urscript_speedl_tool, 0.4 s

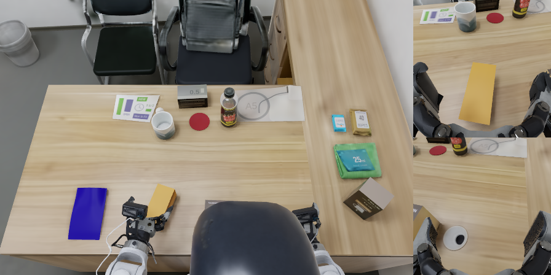R 266 1038 280, -17 28 94, 98 1 18, 120. L -198 1008 290, 18 26 95, 98 -1 -18, 120. Camera 1214, -2 89 46, 100 2 0

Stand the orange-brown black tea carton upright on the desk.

speedl(in_tool([0.000, 0.000, 0.000, 0.00, 0.00, 0.00]), a=5) # right
rq_move(0) # right
speedl(in_tool([-0.067, -0.019, -0.036, -0.06, 0.15, 0.02]), a=5) # left
rq_move(11) # left
